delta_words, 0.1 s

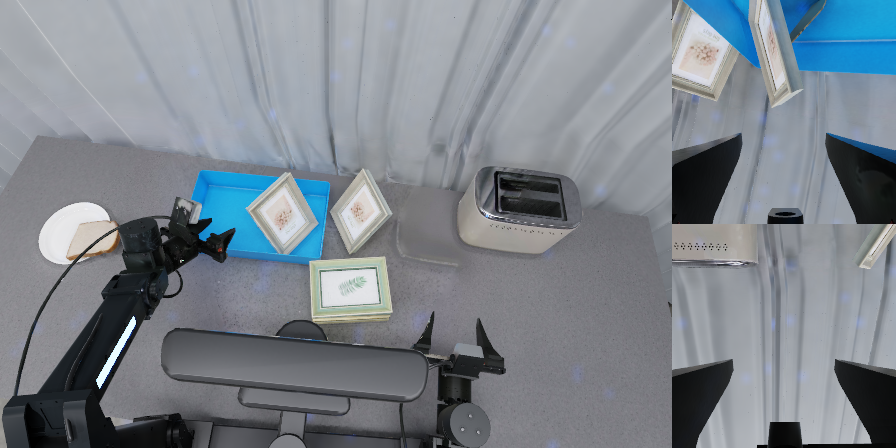R 239 740 159, 15 0 99, -99 2 15, 83. L -240 756 362, 49 50 72, -87 21 44, 65. Camera 1000, 1 90 44, 100 -2 0

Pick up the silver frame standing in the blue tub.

L right 19 down 15 away 56 tipnear 13 cw 11 tipright 2 close 10
